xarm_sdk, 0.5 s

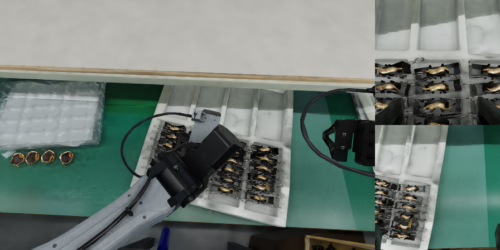R 270 -278 326, 48 -2 -87, -1 -100 1, 98. L 308 -2 162, 65 -10 -76, -17 -99 -1, 65. Camera 112 23 708, 40 2 -92, 5 -100 0
right.set_servo_cartesian([269.7, -277.9, 326.4, 179.0, -29.0, -0.1])
right.set_gripper_position(850)
left.set_servo_cartesian([308.3, -2.4, 162.1, -179.0, -40.8, -10.6])
left.set_gripper_position(561)

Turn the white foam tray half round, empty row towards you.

left.set_servo_cartesian([326.3, -58.1, 142.0, -179.2, -44.5, -10.3])
left.set_gripper_position(467)
